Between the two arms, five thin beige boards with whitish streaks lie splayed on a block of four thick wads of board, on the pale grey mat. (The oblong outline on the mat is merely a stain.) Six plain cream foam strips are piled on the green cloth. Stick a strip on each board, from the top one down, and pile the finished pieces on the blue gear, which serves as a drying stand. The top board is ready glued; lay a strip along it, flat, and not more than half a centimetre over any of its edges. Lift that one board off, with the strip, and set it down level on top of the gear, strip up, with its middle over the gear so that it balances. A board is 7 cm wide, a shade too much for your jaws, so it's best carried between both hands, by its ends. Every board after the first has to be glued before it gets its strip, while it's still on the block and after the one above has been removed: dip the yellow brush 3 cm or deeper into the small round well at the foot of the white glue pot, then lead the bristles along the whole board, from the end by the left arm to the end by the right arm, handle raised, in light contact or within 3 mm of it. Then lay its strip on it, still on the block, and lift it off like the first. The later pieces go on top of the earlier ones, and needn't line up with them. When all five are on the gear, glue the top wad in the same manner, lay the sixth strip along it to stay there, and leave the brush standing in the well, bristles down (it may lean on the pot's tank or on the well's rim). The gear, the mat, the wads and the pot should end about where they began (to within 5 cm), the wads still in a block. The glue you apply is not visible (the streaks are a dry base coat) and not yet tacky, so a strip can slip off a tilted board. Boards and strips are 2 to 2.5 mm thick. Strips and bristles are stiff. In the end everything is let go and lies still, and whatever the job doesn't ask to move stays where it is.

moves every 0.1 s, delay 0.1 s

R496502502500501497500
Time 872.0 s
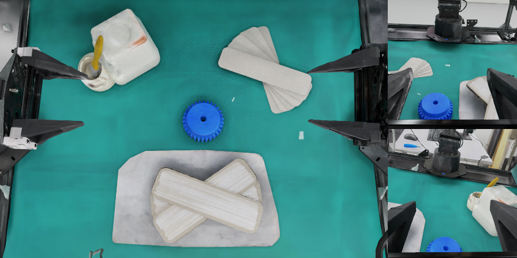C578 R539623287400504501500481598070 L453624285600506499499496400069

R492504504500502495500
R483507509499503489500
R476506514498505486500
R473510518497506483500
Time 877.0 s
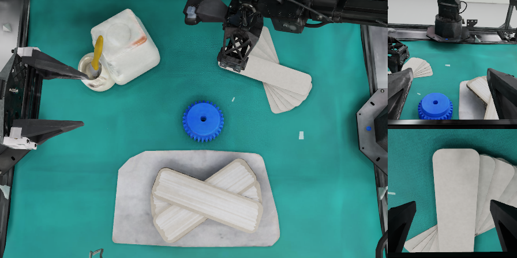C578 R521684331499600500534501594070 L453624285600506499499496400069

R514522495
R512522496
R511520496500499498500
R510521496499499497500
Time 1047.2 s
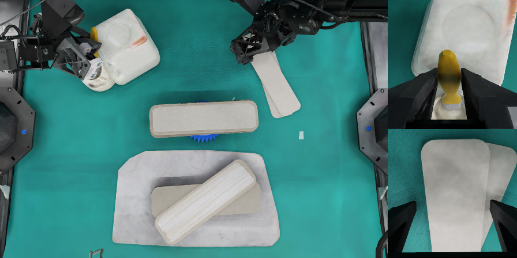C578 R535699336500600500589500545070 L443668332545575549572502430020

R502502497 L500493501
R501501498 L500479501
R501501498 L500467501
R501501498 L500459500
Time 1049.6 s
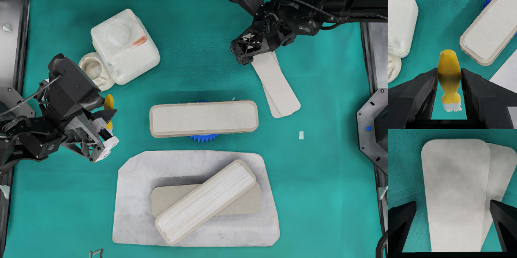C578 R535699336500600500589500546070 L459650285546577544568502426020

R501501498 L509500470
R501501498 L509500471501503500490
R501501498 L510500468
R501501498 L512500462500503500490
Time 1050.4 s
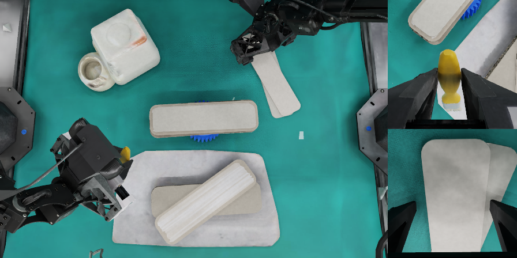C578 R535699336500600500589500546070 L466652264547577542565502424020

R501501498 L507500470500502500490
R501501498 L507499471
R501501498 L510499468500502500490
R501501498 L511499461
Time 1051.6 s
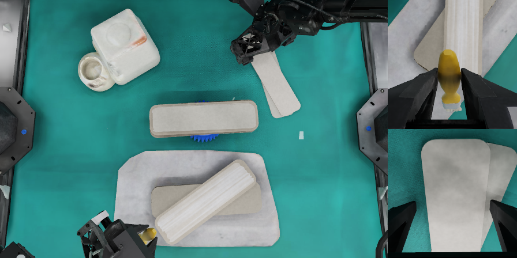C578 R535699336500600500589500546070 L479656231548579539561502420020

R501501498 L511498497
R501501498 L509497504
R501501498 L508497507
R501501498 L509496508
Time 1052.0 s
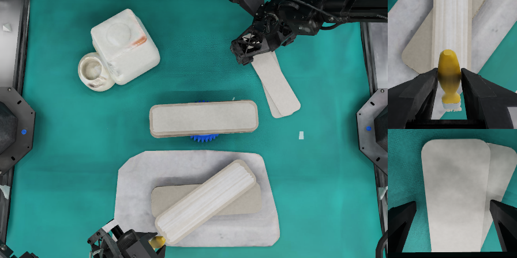C578 R535699336500600500589500546070 L481657231548579539560503420020

R501501498 L508496507
R501501498 L505495506
R501501498 L505495506
R501501498 L505495506
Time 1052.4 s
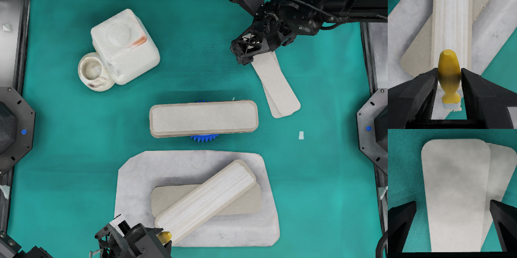C578 R535699336500600500589500546070 L483658232548579539560503420020

R501501498 L505494506
R501501498 L503494505
R501501498 L502493504
R501501498 L501493503
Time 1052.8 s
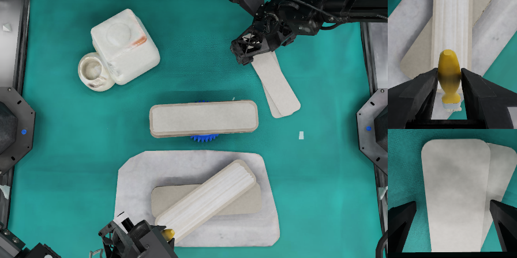C578 R535699336500600500589500546070 L484658233548579539560503420020

R501501498 L501493503
R501501498 L501493503
R501501498 L501493502
R501501498 L500493502
R501501498 L500493501
R501501498 L500494501
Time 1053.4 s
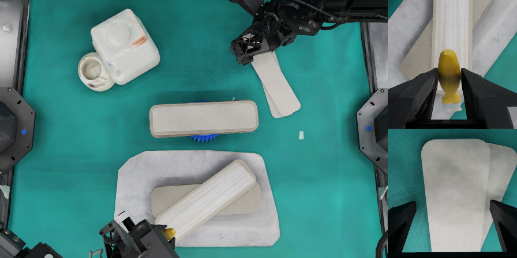C578 R535699336500600500589500546070 L484657233548579539560503420020

R501501498 L500497501
R501501498
R501501498
R501501498
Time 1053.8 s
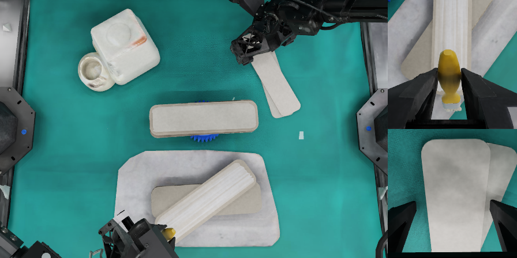C578 R535699336500600500589500546070 L485656233548579538560502420020

R501501498 L502501502500501500490
R501500498 L505503505
R501500498 L508506508500502500490
R501499498 L510510511
R502499498500500500476 L508512509
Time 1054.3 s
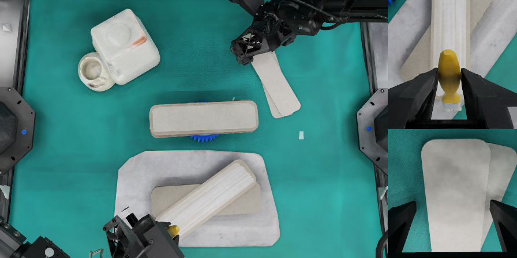C578 R535699336500600500589500546070 L487657235550578537559501419020

R502499499500500500476 L506513507
R501500498499500500486 L502512504
R501500499499500500492 L500512502
R500499499499500501492 L498512501
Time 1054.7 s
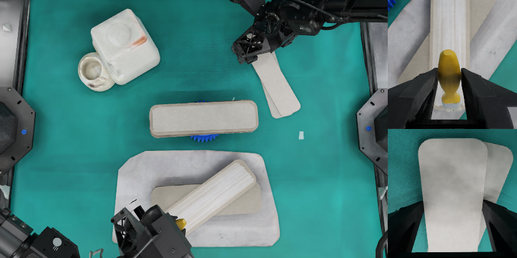C578 R536699336501600500589499546055 L489658237551578536559500419020

R500499499499500501492 L498511501
R500494499 L498511501
R500490499 L498511501
R499485499 L499509501
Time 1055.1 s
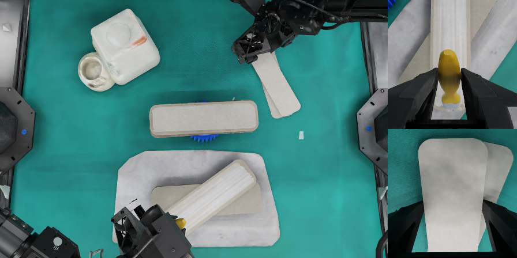C578 R536699335502600499589499546054 L489659237550578537558501419020

R499482500 L499506500
R497480502 L499504500
R496481504 L500502500
R495481504502500502490
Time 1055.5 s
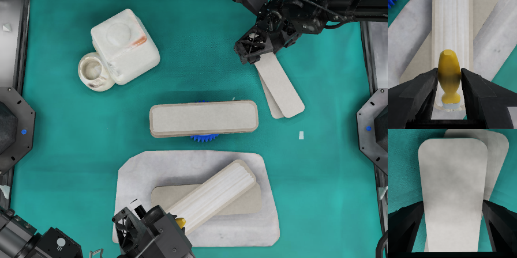C578 R538696334503600497589498545054 L489660237549579537558502419020

R494481504502500502490
R493482506502499503490
R493484506503500504490
R492484507503500504490
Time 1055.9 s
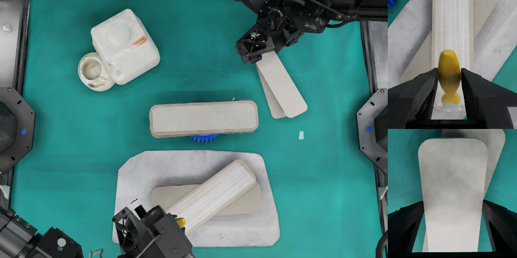C578 R538694334504600497589498546054 L489660237549579537558502419020

R493486507503500503490
R494488506502500503490
R492488506502500503490
R492488506502500504490
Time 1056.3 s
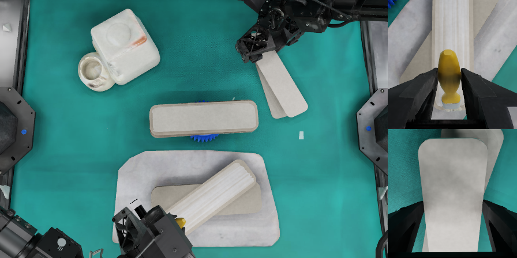C578 R538694334504600497589498546054 L489660237549579537558502419020

R492488507502500504490
R494491505502500503490
R497494504
R499497502
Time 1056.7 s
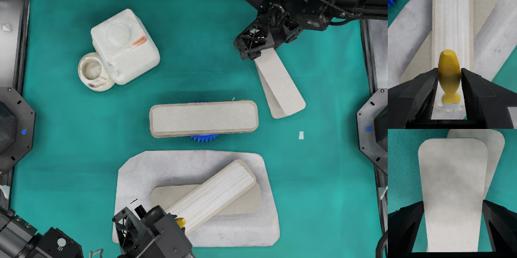C578 R536691335501600499589499545054 L489660237549579537558502419020

R499499502
hold
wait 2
R501500500500500500508 L504500502500501500508
L509500506
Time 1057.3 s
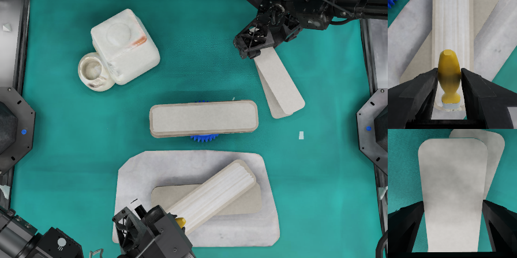C578 R536691335501600499589500546054 L489661238549579537558502419020

L518500512501500498500
L525500517
L528499519502500497500
L529497520502500497500
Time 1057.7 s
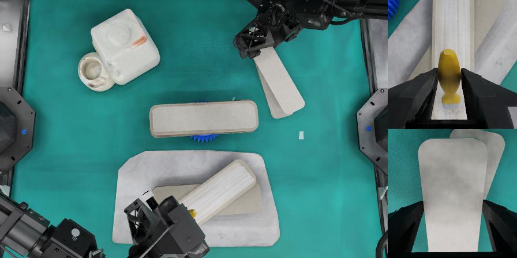C578 R536691335501600499589500546055 L496661243550578539559502419020

L528498518502501497500
L529498518501501497500
L529497519501501496500
L529497519502500496500
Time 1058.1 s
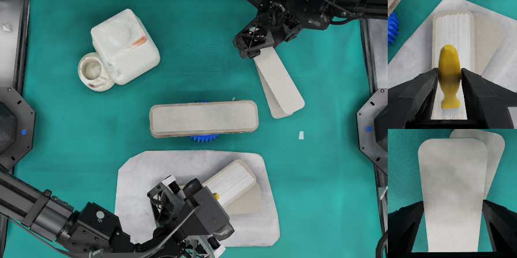C578 R536690335501600499589500546055 L505662250552576540559502419020

L529496518502500497500
L529496518502501497500
L529496518501501497500
L529496518501501497500
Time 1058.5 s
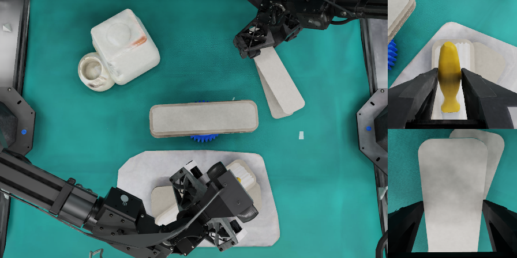C578 R536690335501600499589500546055 L515662256554573541559502419020

L529495518502501496500
L529494518502500496500
L529494518502501496500
L529493518501501496500
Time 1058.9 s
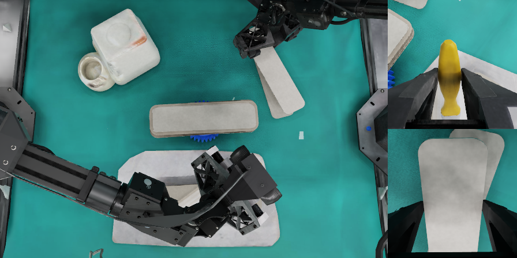C578 R536690335501600499589500546055 L525663263556571543559502419020

L529494519501501497500
L529492519501500496500
L528493518501500496500
L528492518501500496500
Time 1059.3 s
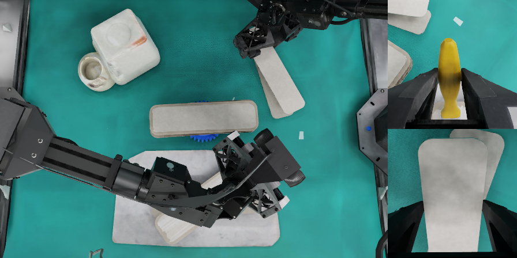C578 R536691335501600499589500546055 L534663270558569544559502419020

L528491517501501496500
L528491517501501496500
L521480513501501496500
L514470509500500497500
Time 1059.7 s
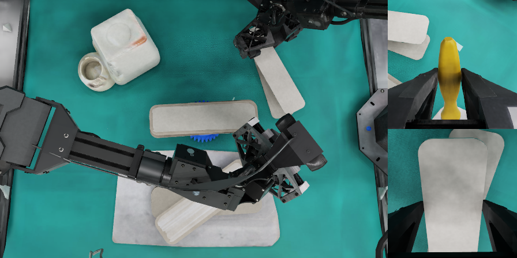C578 R536691335501600499589500546055 L544661277560566545558503419020

L497467508500500497500
L484470509500500496500
R499499499500499500500 L471471512501500495500
R500498497 L465468515501500494500
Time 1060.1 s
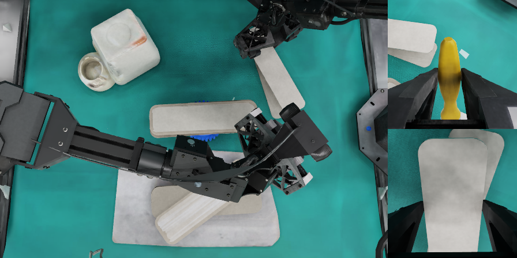C578 R536691335501600499589500546055 L538657281560565546559503419020

R499497497500497500500 L462472517502499494500
R499497497 L474479511501500496500
R498493492500495500500 L473481510501500496500
R496487486500492500500 L467482511501500496500
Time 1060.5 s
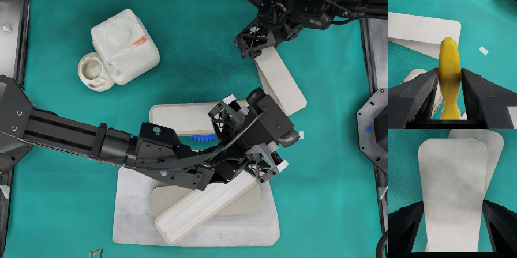C578 R536690335501600499588500548055 L529654284561563548560503420020

R494484481500489500500 L461481512501500496500
R495489485500492500500 L472483509501500496500
R494488483500490500500 L471485509501500496500
R494486479500488500500 L466487510502500496500
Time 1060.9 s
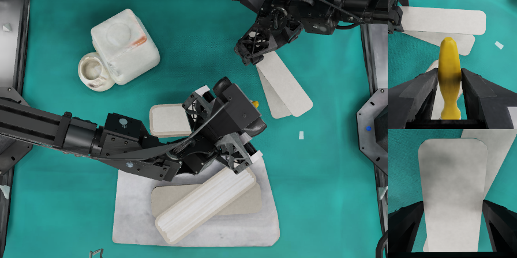C578 R535684329501600499581500559055 L516651289562561550561502421020

R492483474500486500500 L460486512502500496500
R493487480500490500500 L471488508501500497500
R492489480500489500500 L470490507501500498500
R490488479500488500500 L466491508502500497500
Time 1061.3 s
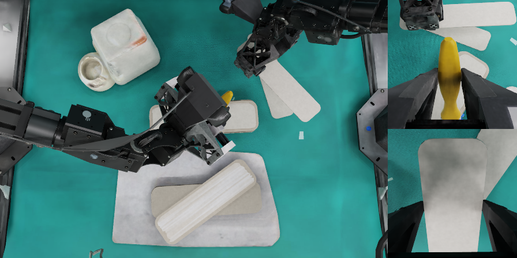C578 R534681323502600499573499568055 L507649292563558551562502422020

R487486474500486501500 L460491510502500497500
R487488480501489502500 L471493506
R486489480501489502500 L470495507501501498500
R485488478501488502500 L466497508502501498500
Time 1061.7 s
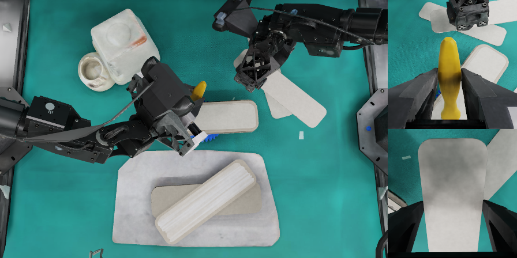C578 R532678316503600499563499577055 L495647296564556553563502422020

R483488473500485501500 L460495510502500498500
R485489480500489502500 L471497507
R485491479500489502500 L471498508501500498500
R483491476500488502500 L466500509502500498500
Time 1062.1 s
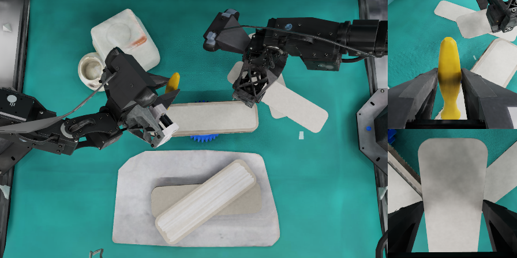C578 R528676309503600499552500586055 L484645299565554554564501423020

R481491471501486501500 L461501512
R484494477501489501500 L472501508
R484497477500489501500 L472503510502500499500
R483499475500488500500 L467504514502499499500
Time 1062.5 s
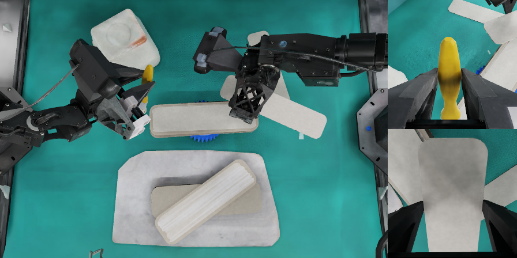C578 R524673300501600500539500592055 L473644302566551555564501423020

R481500470500486500500 L462505517502499499500
R485501476500489500500 L473504513
R485502476500489500500 L474507514502499500500
R482502474500488500500 L470509517503499499500
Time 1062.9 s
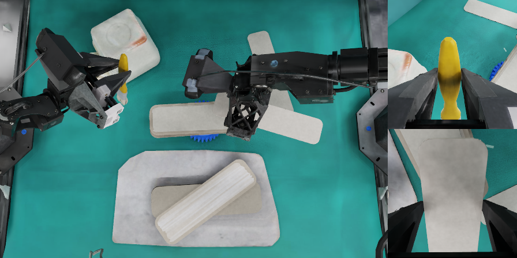C578 R520672293501600500526500597055 L463644307567548557565500424020

R480503469500486500500 L465510522503499499500
R484502475500489500500 L475508516
R484503475500489500500 L477510519502499500500
R482504473500488500500 L476514522
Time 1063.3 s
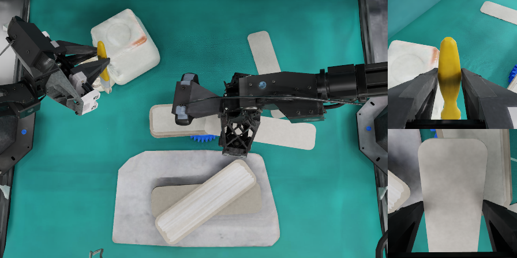C578 R516672284501600500512500599055 L453645314568545558566499425020

R480505468500486500500 L472516528503499501500
R485504474500489500500 L480513521
R484504472500488500500 L485515520502500501500
R480505468500486500500 L487517522502501501500
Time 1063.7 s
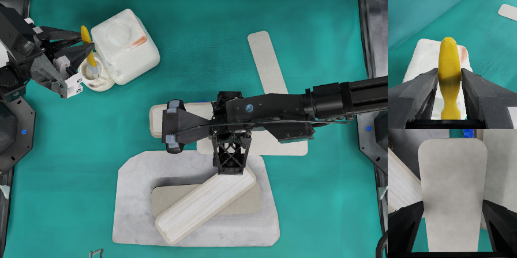C578 R511674276502600500498500600055 L446647322568542560566499425020

R480506467500486500500 L486518525
R480507463500484500500 L490515517501500502500
R479508462500483500500 L496512507
R480507466500485501500 L499510502
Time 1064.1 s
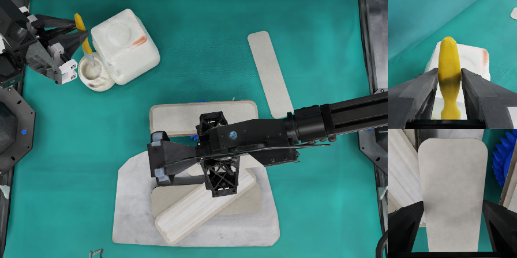C578 R505676265502600501479500598055 L442650329568539562567499426020

R480507464499485501500 L499510501
R479507462499484501500 L498510501
R482507466500485500500 L499510500499499503500
R482507463500484500500 L499510500499499503500
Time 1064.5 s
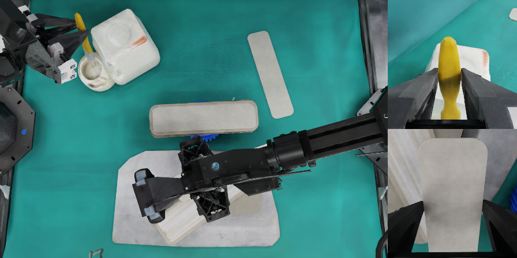C578 R499678255502600501462500592055 L442650330569539561567500426020

R482508464499484501500 L499510500499499503500
R484507467499486501500 L499509499
R487508471499489501500 L500507499
R488509476500490501500 L500504499
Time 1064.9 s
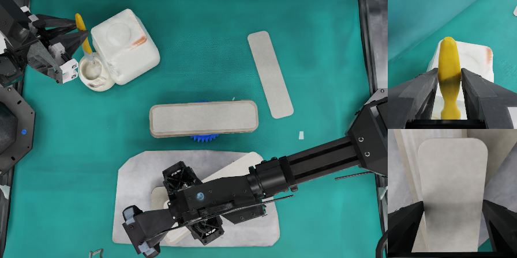C578 R494681245502600501446500584055 L442651330567540562568500426020

R490508480500492501500 L500502499
R493506483499494500500
R495506488499496500500
R496507492
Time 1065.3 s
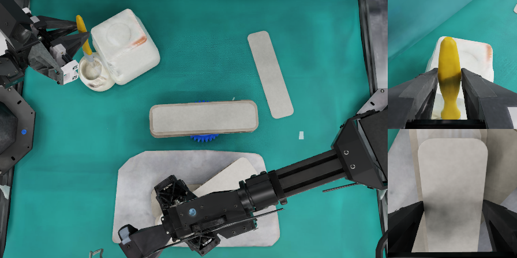C578 R492684241503600501440501580055 L442652330567541562568500426020

R497508492
R497508492
R498506493
R498507493
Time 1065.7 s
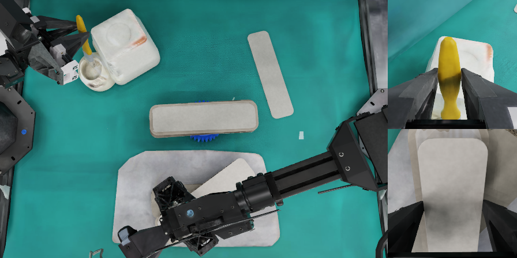C578 R491686241502600501440501580055 L442652330567541562568501426020

R499508493
R499506494
R500504493
R501504494
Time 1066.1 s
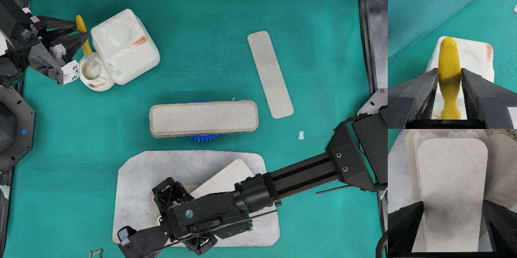C578 R491687240502600501440500580055 L442652330567541562568501426020

R501503493
R501503493
R501503494
R500501495
R500500497
